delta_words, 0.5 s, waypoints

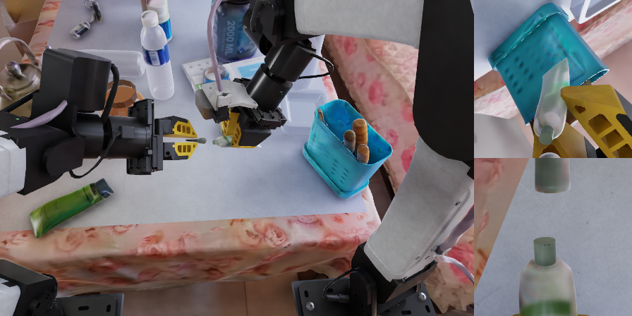R 20 446 353, -44 87 -23, -44 1 90, 16. L -52 415 319, 77 51 39, -4 -56 82, 5. Camera 608, 5 82 57, 100 -6 0

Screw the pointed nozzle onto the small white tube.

R close 16 L right 6 ccw 1 tipleft 2 close 5
